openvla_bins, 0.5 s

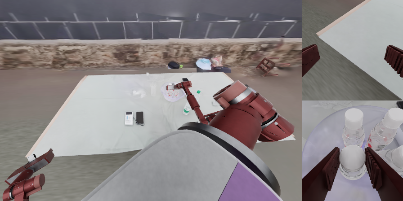R 236 -140 1145, -5 -4 100, 100 -5 4, 33. L -730 370 656, -52 -4 85, 76 -47 44, 92. Base. Head -40 48. Camera 927, 0 -67 -74

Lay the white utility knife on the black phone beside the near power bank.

128 127 127 128 127 128 145 128 128 128 128 128 128 255 128 128 128 128 128
